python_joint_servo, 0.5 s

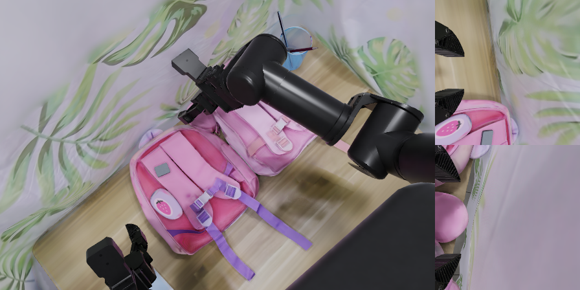R joints -20 -13 15 -85 -28 69 -14, 507 -189 73, 43 7 -90, 16 -99 0, 95. L joints 15 45 -26 -127 52 34 38, 359 174 150, 69 -14 -72, -20 -98 -1, 45. Camera 177 48 987, 21 -20 -96, -70 -71 0
right.servo_j([-0.342, -0.222, 0.266, -1.489, -0.494, 1.211, -0.236])
right.gripper.move(0.095)
left.servo_j([0.256, 0.787, -0.454, -2.208, 0.911, 0.596, 0.662])
left.gripper.move(0.045)

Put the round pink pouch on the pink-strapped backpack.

right.servo_j([-0.404, -0.175, 0.291, -1.258, -0.458, 1.103, -0.222])
left.servo_j([0.257, 0.787, -0.454, -2.208, 0.910, 0.596, 0.660])
